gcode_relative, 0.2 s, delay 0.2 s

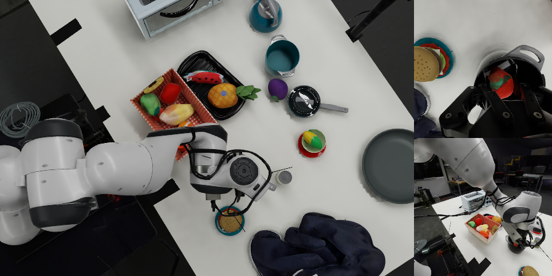R 533 -283 66, 1 -2 -100, 51 86 -1, 44. Camera 440 -251 1375, 6 9 -99, 84 -55 0

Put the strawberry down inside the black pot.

G91 G1 X0.7 Y0.5 Z0.0 A0.0 B0.0 C0.0 S4.6
